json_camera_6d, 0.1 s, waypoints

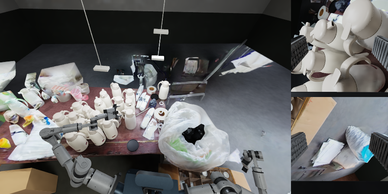R 908 602 951, 59 62 52, 69 -72 7, 81. L -256 138 1112, 41 -8 91, 16 99 1, 81. Camera 1271, 3 -69 -73
{"right": {"position": [0.908, 0.602, 0.951], "rotation": [-0.416, -0.318, 0.852, 0.690, -0.720, 0.068], "gripper": 0.081}, "left": {"position": [-0.256, 0.138, 1.112], "rotation": [0.896, -0.141, -0.421, 0.161, 0.987, 0.012], "gripper": 0.081}}

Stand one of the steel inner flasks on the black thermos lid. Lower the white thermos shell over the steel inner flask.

{"right": {"position": [0.900, 0.662, 0.981], "rotation": [-0.463, -0.372, 0.805, 0.684, -0.727, 0.057], "gripper": 0.081}, "left": {"position": [-0.272, 0.122, 1.110], "rotation": [0.940, -0.171, -0.295, 0.163, 0.985, -0.052], "gripper": 0.081}}
